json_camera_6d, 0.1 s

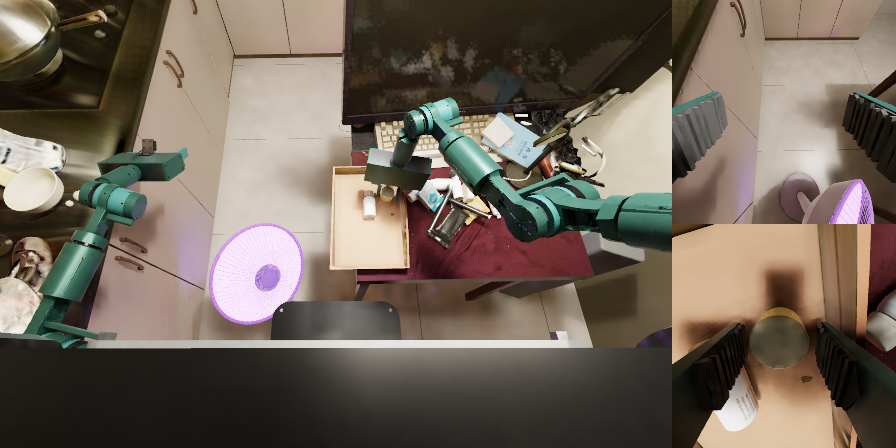R 148 -91 909, -2 36 93, 98 19 -6, 48. L -453 -191 864, 1 -46 89, 100 0 -1, 80. Base. Camera 842, 0 -37 -93
{"right": {"position": [0.148, -0.091, 0.909], "rotation": [0.196, -0.915, 0.352, 0.980, 0.189, -0.055], "gripper": 0.048}, "left": {"position": [-0.453, -0.191, 0.864], "rotation": [-0.004, -0.889, -0.457, 1.000, 0.002, -0.012], "gripper": 0.080}, "base": [0.000, 0.000, 0.000]}

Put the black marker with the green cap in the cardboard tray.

{"right": {"position": [0.147, -0.094, 0.908], "rotation": [0.197, -0.917, 0.347, 0.980, 0.191, -0.051], "gripper": 0.047}, "left": {"position": [-0.453, -0.191, 0.864], "rotation": [-0.003, -0.889, -0.457, 1.000, 0.002, -0.011], "gripper": 0.080}, "base": [0.000, 0.000, 0.000]}
